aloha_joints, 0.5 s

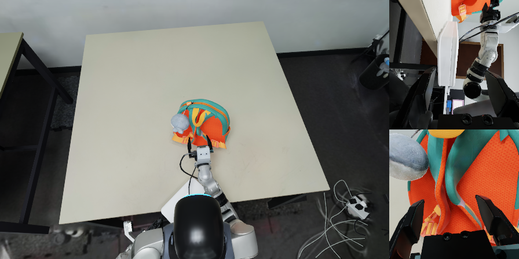R joints -31 0 20 -2 7 23 -24, 400 -13 144, 99 14 -1, 14 -99 0, 69. L joints 39 32 -2 3 -80 31 -68, 80 144 34, 76 -64 0, -1 -1 100, 65. Camera 6 5 1004, 45 0 -89, -1 -100 0
[0.689, 0.566, -0.040, 0.060, -1.399, 0.541, -1.195, 0.78, -0.540, -0.005, 0.353, -0.042, 0.124, 0.395, -0.415, 0.84]

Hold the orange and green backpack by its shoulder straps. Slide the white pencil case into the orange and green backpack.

[0.631, 0.525, -0.091, 0.174, -1.338, 0.510, -1.250, 0.75, -0.540, -0.005, 0.353, -0.043, 0.124, 0.395, -0.415, 0.85]
